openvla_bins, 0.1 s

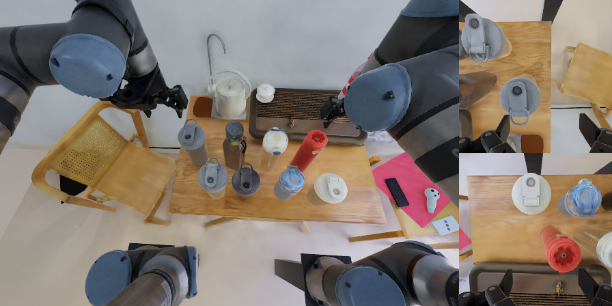R 312 -75 545, 3 46 89, -100 -4 6, 84. L -184 -106 557, 4 46 89, -100 -4 6, 88. Camera 752, -3 -45 -89

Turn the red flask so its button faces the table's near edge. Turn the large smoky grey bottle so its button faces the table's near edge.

128 128 128 128 128 128 246 128 128 128 128 128 128 255
